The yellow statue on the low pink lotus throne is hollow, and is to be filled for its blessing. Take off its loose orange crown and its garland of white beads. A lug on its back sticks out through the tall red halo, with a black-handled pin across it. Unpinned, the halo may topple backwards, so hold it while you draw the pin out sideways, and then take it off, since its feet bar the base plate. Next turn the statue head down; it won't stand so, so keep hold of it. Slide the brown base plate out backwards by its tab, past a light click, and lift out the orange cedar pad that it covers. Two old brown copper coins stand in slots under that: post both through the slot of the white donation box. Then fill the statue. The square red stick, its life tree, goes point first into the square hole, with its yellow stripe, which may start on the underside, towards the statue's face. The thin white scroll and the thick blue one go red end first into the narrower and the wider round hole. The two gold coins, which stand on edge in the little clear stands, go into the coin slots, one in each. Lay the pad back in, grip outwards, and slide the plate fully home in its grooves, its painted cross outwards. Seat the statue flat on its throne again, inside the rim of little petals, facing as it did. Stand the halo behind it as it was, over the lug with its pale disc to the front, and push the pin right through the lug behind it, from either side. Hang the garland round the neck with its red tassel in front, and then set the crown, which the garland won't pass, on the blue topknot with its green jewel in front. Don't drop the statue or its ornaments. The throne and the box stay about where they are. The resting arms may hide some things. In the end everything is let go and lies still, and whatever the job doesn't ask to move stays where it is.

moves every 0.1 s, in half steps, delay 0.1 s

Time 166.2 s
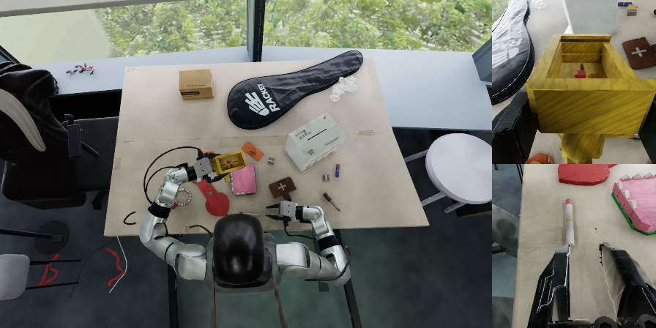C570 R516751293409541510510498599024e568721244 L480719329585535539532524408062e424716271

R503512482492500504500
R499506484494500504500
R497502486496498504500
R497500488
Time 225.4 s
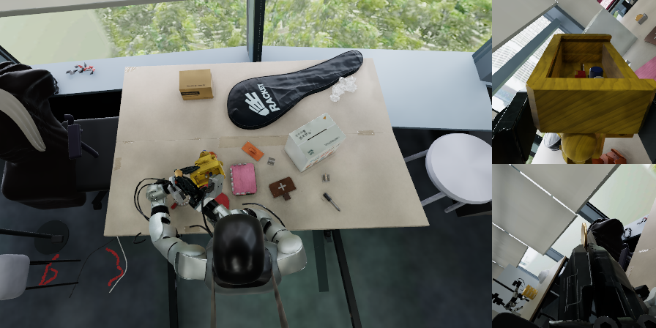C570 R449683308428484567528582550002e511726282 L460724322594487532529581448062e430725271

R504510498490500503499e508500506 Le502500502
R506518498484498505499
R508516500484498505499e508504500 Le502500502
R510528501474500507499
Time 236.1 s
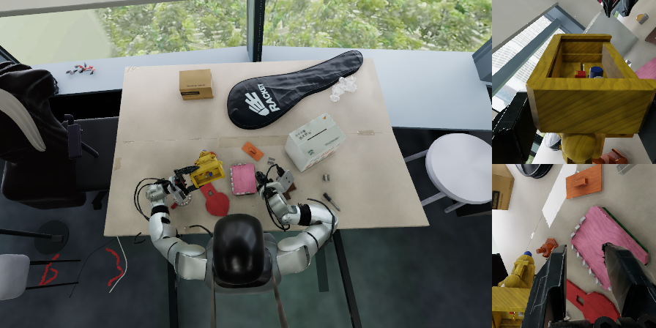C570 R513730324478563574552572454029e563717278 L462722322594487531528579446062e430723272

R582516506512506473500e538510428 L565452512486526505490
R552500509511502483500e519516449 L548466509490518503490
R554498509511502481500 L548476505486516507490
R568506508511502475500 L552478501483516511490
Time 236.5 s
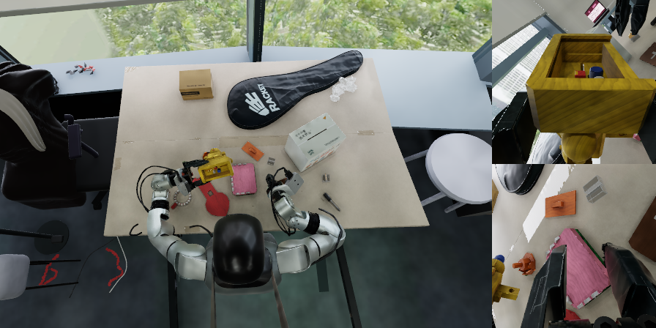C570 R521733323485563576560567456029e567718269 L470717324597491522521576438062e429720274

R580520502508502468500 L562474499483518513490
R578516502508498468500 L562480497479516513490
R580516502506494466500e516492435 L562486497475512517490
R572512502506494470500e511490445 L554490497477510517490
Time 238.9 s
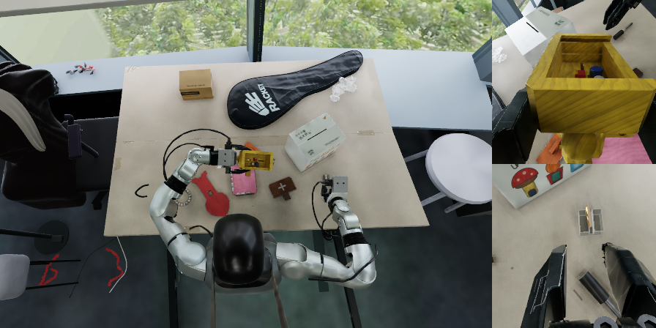C570 R575746318497570571600505499029e576696244 L502710330594532506494533406062e435704289

R528484510505498490500
R520484509504500492500
R516484509504502494500
R514486509504502496500
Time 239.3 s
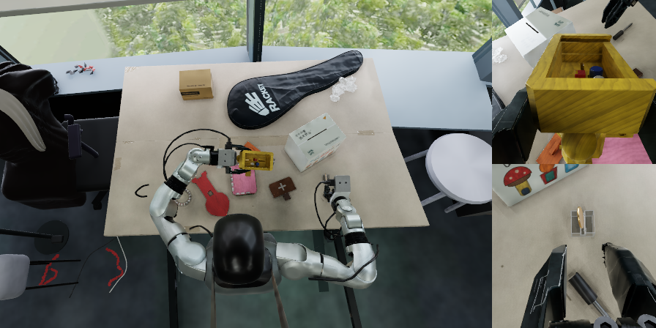C570 R576746319497570571600503501029e576696244 L502710330595532506494534406062e435704289

R514486509504502496500
R512486509504502496500
R510486507
R506490504
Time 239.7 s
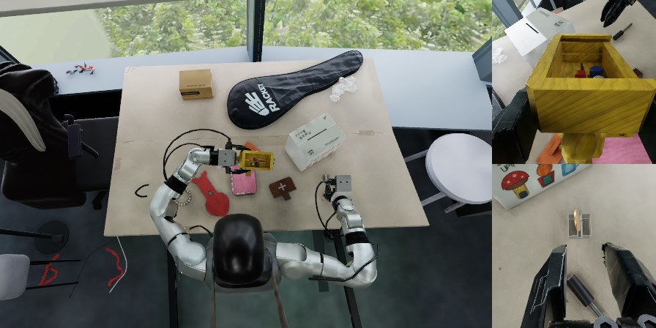C570 R577745319498569572600502501029e576695244 L502710330595532506494534406062e435704289

R504496502
hold
hold
hold
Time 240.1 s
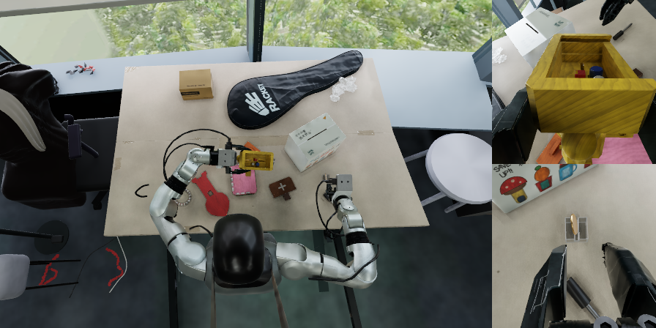C570 R578744320498568573600502501029e576696247 L502710330595532506494534406062e435704289

hold
R499522520
R496544540
R498540530
R505550512494502498500
R505550512494502498500
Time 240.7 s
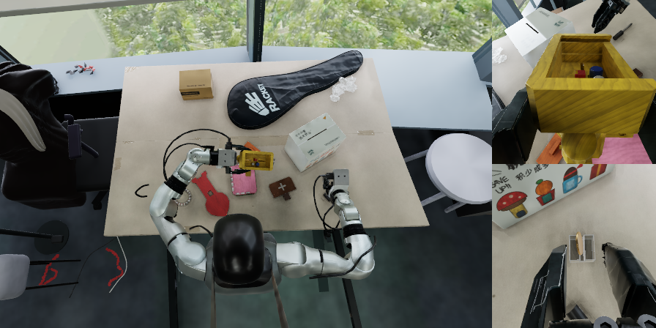C570 R577750327498568574600502501029e576699251 L502710330595532506494534406062e435704289

R501540518
R504538504494502498500
R502522498
R500510500
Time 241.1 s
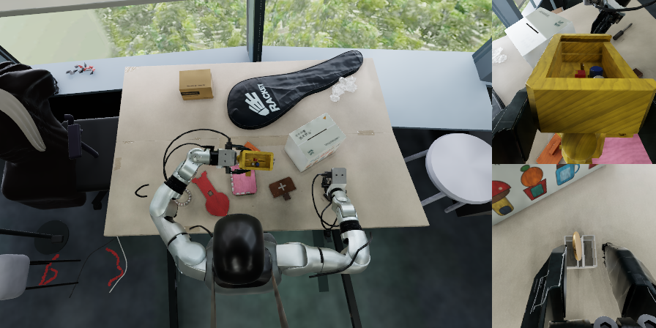C570 R578755329500568573600501499029e576702254 L502710330595532506494534406062e435704289

R498504500
hold
R498502500498498500492
R498502500498498500492
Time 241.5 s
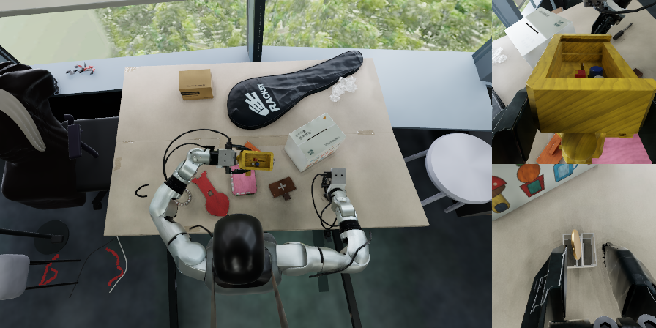C570 R578755329500569573600501499025e576703254 L502710330595532506494534406062e435704289

R498502500500498502484
R498500500500500500486
R498498502500500500488
R498498502500500500492
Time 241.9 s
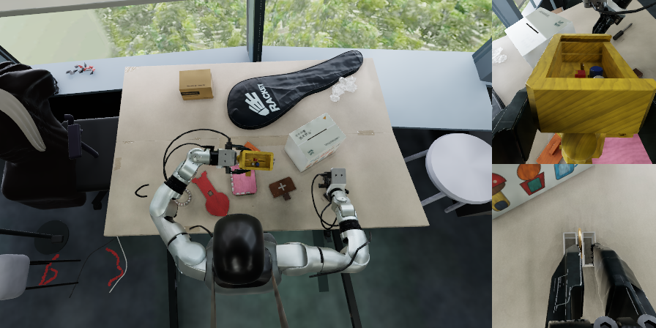C570 R578755329500569572600501499005e576703254 L502710330595532506494534406062e435704289

R498500500500500502494
hold
hold
hold
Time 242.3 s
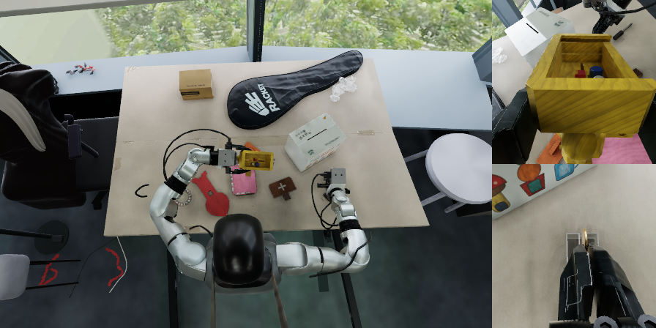C570 R578755329500569572600501500001e576702254 L502710330595532506494534406062e435704289

R500488500
R500476500
R498450502
R498430504
R496448502
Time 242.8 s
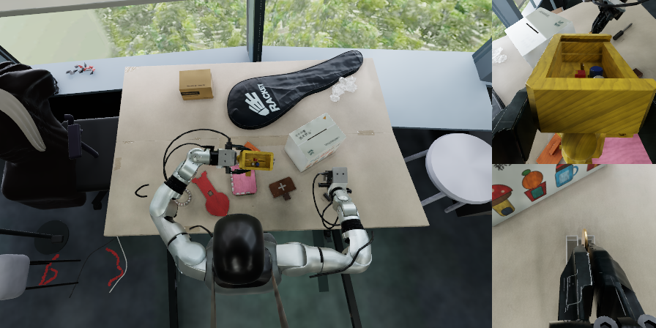C570 R578748328500570571600500500001e576698254 L502710330595532506494534406062e435704289

R496470506
R498488506
R500496502
hold
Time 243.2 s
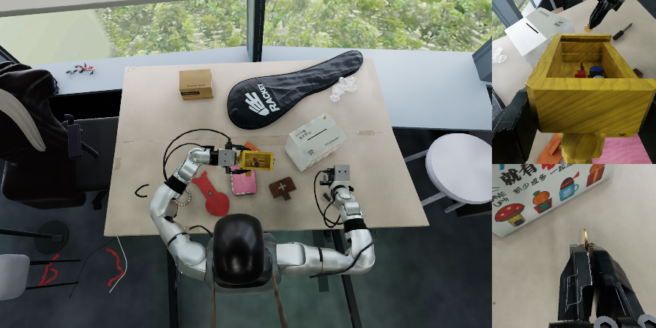C570 R577746328499569572600501500001e577696254 L502710330595532506494534406062e435704289

R502496502
hold
hold
hold
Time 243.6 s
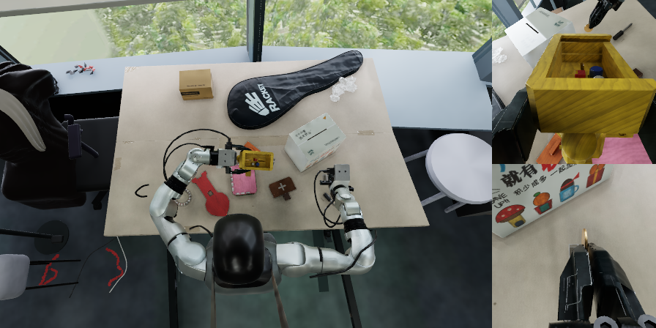C570 R577745329499569572600501500002e577695255 L502710330595532506494534406062e435704289

hold
R498506508492488492499
R495510516485478485499
R496516508475470479499
R498524494469472478499
R495508488471470478499
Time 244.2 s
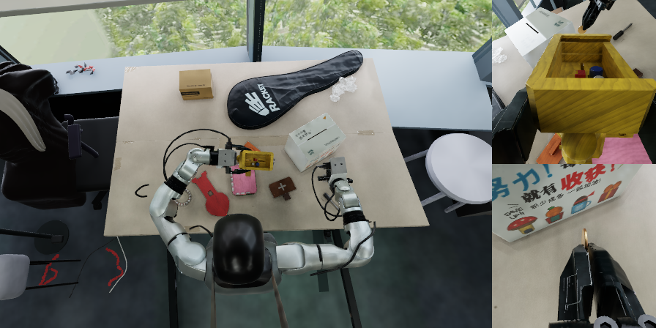C570 R574744333494574567598493517002e576693260 L502710330595532506494534406062e435704289

R491500481471468480499
R485482477473466481499
R477470475475464483499
R470458470479464483499
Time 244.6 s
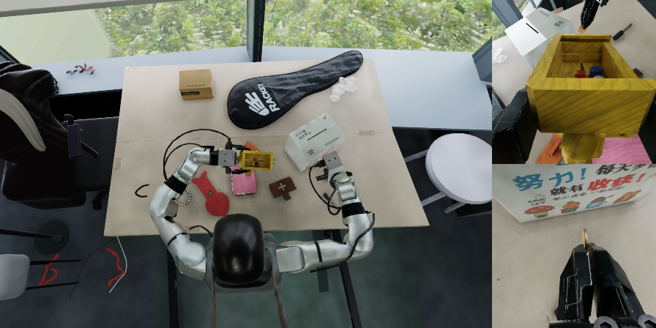C570 R570739331489583555592487538002e575689264 L502710330595532506494534406062e435704289

R462452468481462485499
R454442467485460487499
R450436467487460489499
R446434467489460489499
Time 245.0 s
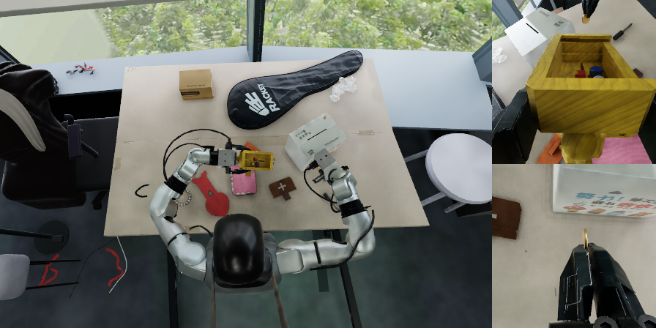C570 R560726326481588543576485563002e574683264 L502710330595532506494534406062e435704289

R444434469491460489499
R441436473495460490499
R437442477495462490499
R433450482497462490499
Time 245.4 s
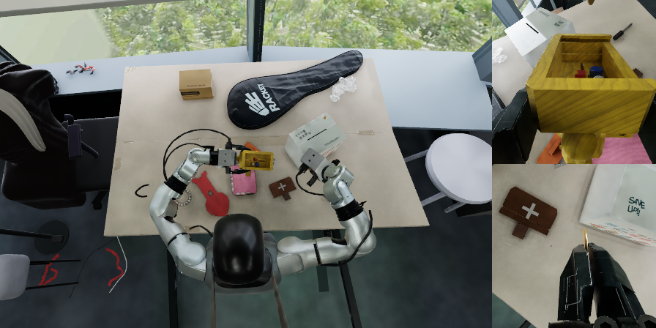C570 R549713322474589537558484580002e572681267 L502710330595532506494534406062e435704289

R431458486499462490499
R434472492501466490499
R432480500503466490499
R454490505502478492499
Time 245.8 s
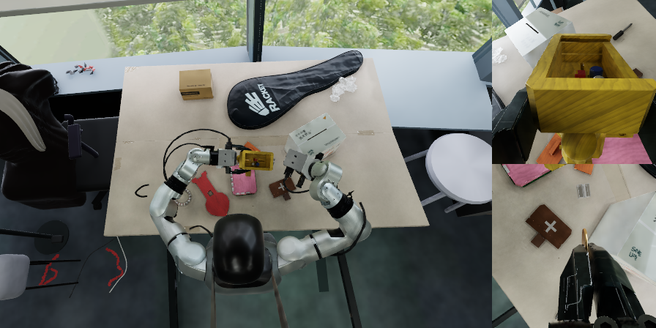C570 R535705320469589533536479591002e570680274 L502710330595532506494534406062e435704289

R449496513504476492499
R441498519506474494499e476486535
R447498517508476494499e479482527
R451508519506478494499
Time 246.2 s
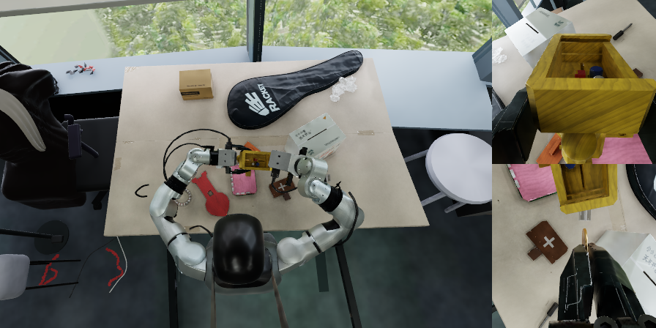C570 R525702322467588533521472594002e566679281 L502710330595532506494534406062e435704289

R447518523504478494499
R442512527508476494499
R467504524510486497499
R481512521508494496499
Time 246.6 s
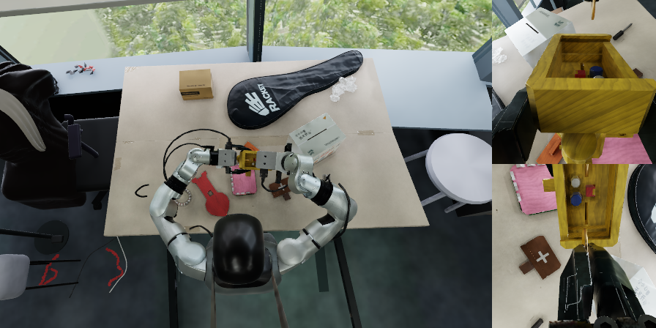C570 R517705325464588531508470595002e562679285 L502710330595532506494534406062e435704289

R489520517
R489524515e494502508
R493516512e496498504
R492514506
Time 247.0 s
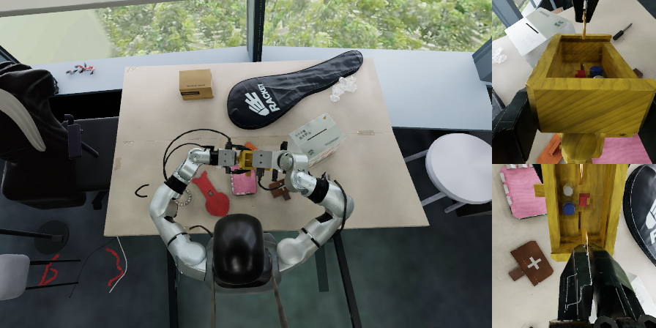C570 R515708327465588532507468595002e561680287 L502710330595532506494534406062e435704289

R494514508
R491516510
R492518508
R492518508
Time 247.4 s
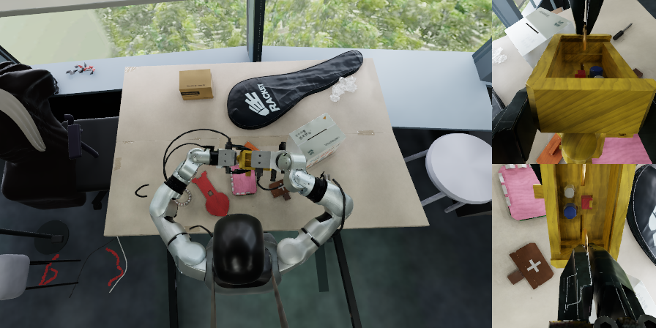C570 R515711328465588532508468595002e561681288 L502710330595532506494534406062e435704289

R494514508
R494506506
R496502504
R496502504
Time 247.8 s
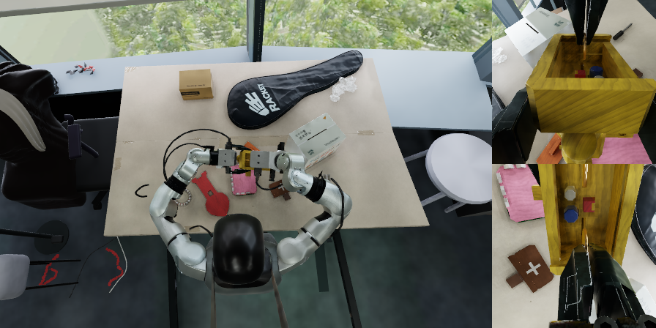C570 R514712329465588532507468595002e561682288 L502710330595532506494534406062e435704289

R496502504
R496502504
R500500504
R500498504
hold
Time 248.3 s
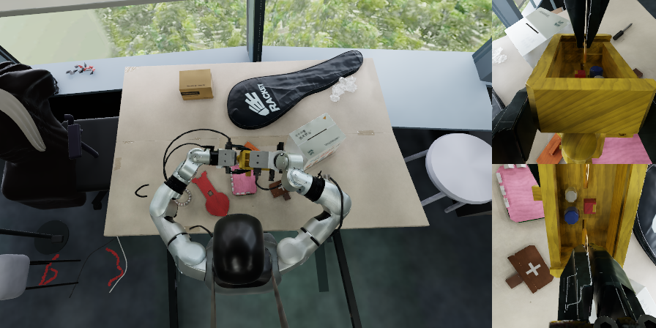C570 R514713329465588532507468595002e560682289 L502710330595532506494534406062e435704289

hold
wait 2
R498504502
R496510502500500502499
R496514504
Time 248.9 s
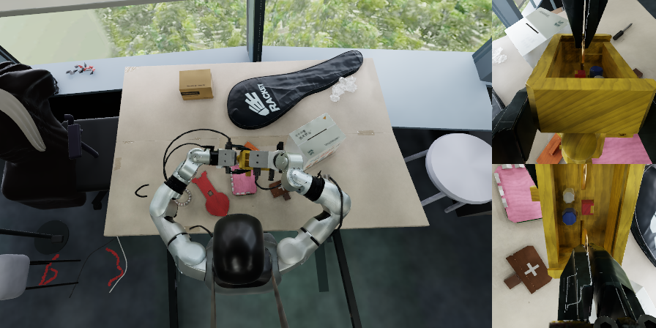C570 R513713330465588533507467594002e560682289 L502710330595532506494534406062e435704289

R496516504
R494510502
R496506500
hold
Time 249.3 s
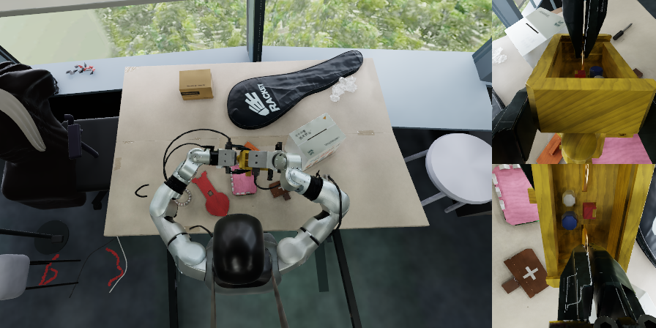C570 R513715330465588533507467594002e560684289 L502710330595532506494534406062e435704289

R502502500
hold
R502500502
hold
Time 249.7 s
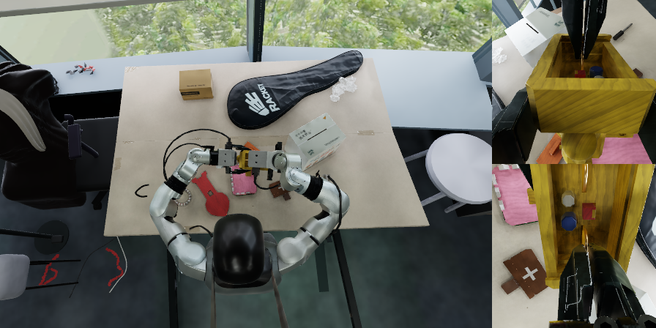C570 R513715330464588533507468594002e560684289 L502710330595532506494534406062e435704289

R500500500
R500500498
R500502496
R498502494
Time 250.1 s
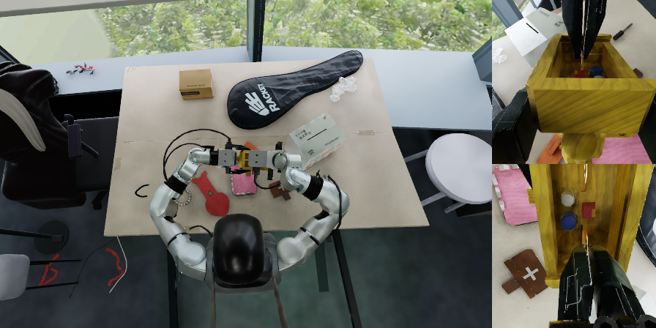C570 R513715330464588533507468594002e560684289 L502710330595532506494534406062e435704289

R498506498
R498508502
R498508502
R498504502
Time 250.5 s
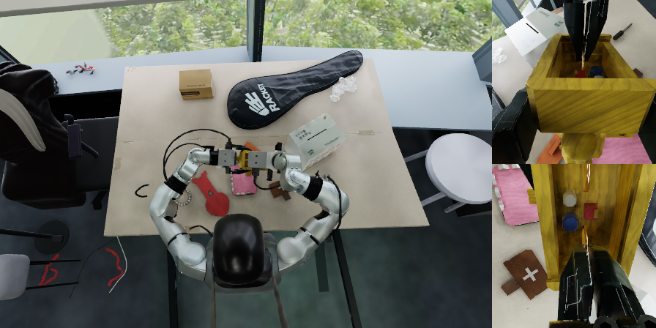C570 R512716330464588533507468594002e560684290 L502710330595532506494534406062e435704289

hold
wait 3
R500504500
R500506502
R498506502500500500514
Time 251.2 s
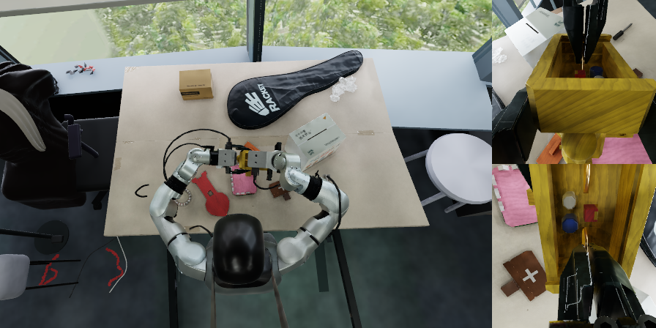C570 R512716331464588532507468594002e560685290 L502710330595532506494534406062e435704289

R498504502500500500508
R500502500500500500505
hold
hold
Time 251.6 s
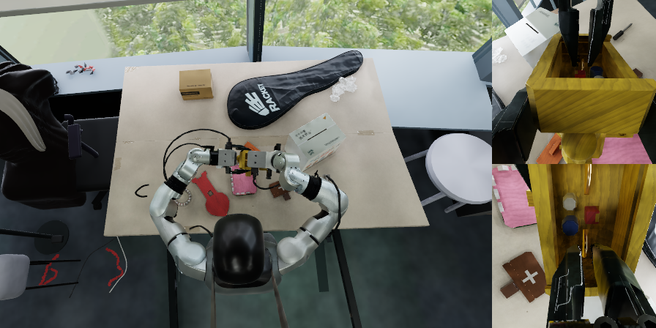C570 R512717331464588532507468594010e560684290 L502710330595532506494534406062e435704289

hold
R508482492
R515464487
R515450481
R513448479
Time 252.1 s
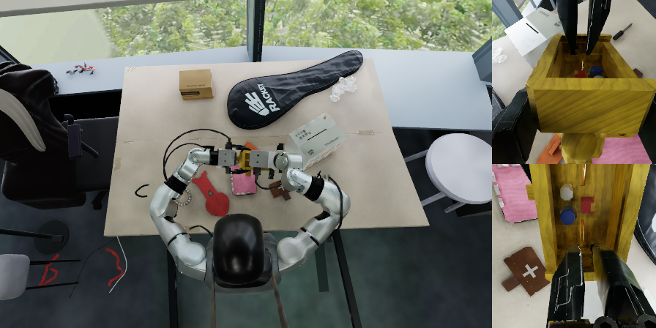C570 R515712330465588533508467594010e561682288 L502710330595532506494534406062e434704288

R521460491 L470504496502494496490
R532470506 L440508493505486490490
R533480514 L432504490507484488490
R519510527494504508518 L450482469509494490490
